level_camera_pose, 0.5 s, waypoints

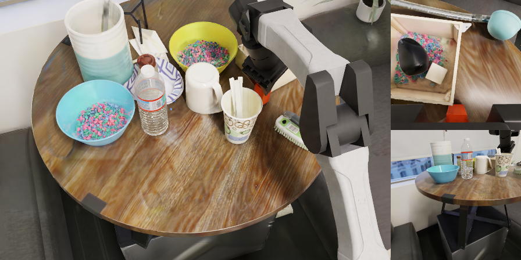R 157 738 632, 36 89 29, 65 -1 -76, 26. Camera 792, 0 82 57, 100 0 0
R539684408536589529565499424026

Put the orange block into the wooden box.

R541663406527587541582502443000
